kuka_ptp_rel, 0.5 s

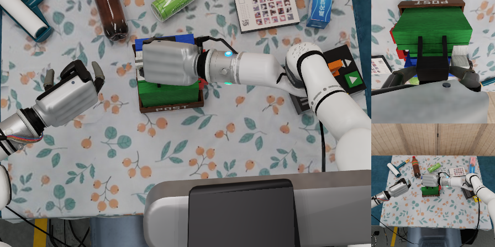R joints 79 -84 10 -43 42 -51 207, 507 11 191, 33 0 -95, 0 100 0, 48, tips -9 69 129, -8 137 136, -14 92 79, -32 91 75, -51 96 71. L joints -81 -82 64 -75 61 105 48, 498 195 229, 85 10 -52, 12 -99 1, 76, tips -4 51 136, -3 145 145, 8 87 85, 26 89 81, 44 95 78. Camera 203 -7 1102, 19 -1 -98, -8 -100 0

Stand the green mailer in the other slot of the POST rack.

R: PTP_REL {A1 0.14, A2 -0.13, A3 -0.11, A4 0.40, A5 -0.10, A6 -0.24, A7 0.15}
R: GRIP(82.2)
R: SET_thumb({thumb_x 0.6, thumb_y -9.4, thumb_z 0.5})
R: SET_index({index_x 0.1, index_y 10.8, index_z 0.7})
L: GRIP(82.0)
